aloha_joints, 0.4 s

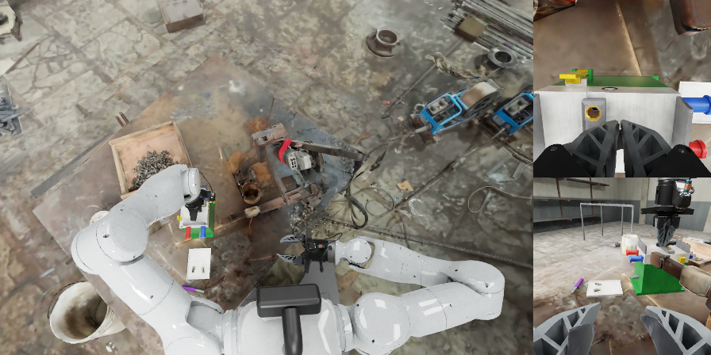R joints -17 -11 -31 -130 48 -20 15, 232 -20 200, 16 96 -25, 99 -16 0, 42. L joints 132 60 -99 -100 -61 13 -43, 404 281 175, 0 0 -100, -100 0 0, 1. Camera 51 39 1213, 41 -2 -91, -5 -100 -1
[2.304, 1.055, -1.735, -1.738, -1.065, 0.232, -0.744, 0.01, -0.293, -0.185, -0.546, -2.276, 0.830, -0.355, 0.261, 0.54]

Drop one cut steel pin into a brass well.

[2.171, 1.002, -1.697, -1.812, -1.121, 0.291, -0.767, 0.26, -0.293, -0.185, -0.546, -2.276, 0.830, -0.355, 0.261, 0.53]
